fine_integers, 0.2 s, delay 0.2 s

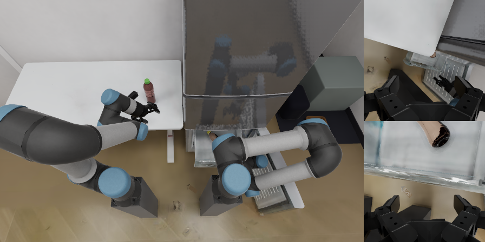R 222 -398 179, 23 29 -93, 12 -95 -27, 84. L 369 127 604, 11 -56 -82, 34 -76 56, 85. Camera -191 -20 1560, 49 -1 -87, -2 -100 0
22231,-39796,17923,-28260,-1288,-3614,8436,36934,12656,60367,24923,4781,34,8460

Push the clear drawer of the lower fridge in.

21111,-40172,15421,-27192,-1746,-5570,8454,39018,13499,60358,25412,3663,1546,8500
